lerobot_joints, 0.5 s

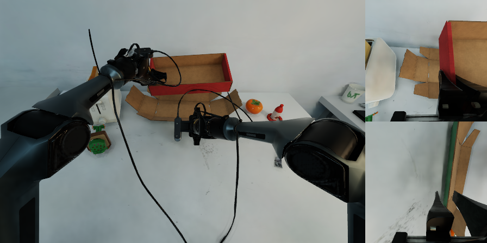R joints 36 124 -84 -64 22 -3, 488 -28 49, 73 10 -68, 69 -1 73, 34. L joints -17 124 -120 16 41 -29, 593 147 202, 75 -5 -66, 0 -100 8, 8. Camera 15 32 512, 73 -2 -68, -1 -100 2
{"right_j1.pos": 35.7, "right_j2.pos": 123.9, "right_j3.pos": -83.9, "right_j4.pos": -64.0, "right_j5.pos": 22.1, "right_j6.pos": -3.4, "right_grip.pos": 34, "left_j1.pos": -17.3, "left_j2.pos": 124.3, "left_j3.pos": -120.2, "left_j4.pos": 16.4, "left_j5.pos": 41.5, "left_j6.pos": -29.5, "left_grip.pos": 8}

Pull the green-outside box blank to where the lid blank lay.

{"right_j1.pos": 35.5, "right_j2.pos": 123.4, "right_j3.pos": -86.0, "right_j4.pos": -64.0, "right_j5.pos": 21.5, "right_j6.pos": -4.0, "right_grip.pos": 35, "left_j1.pos": -17.3, "left_j2.pos": 124.7, "left_j3.pos": -120.2, "left_j4.pos": 16.3, "left_j5.pos": 42.2, "left_j6.pos": -29.1, "left_grip.pos": 0}
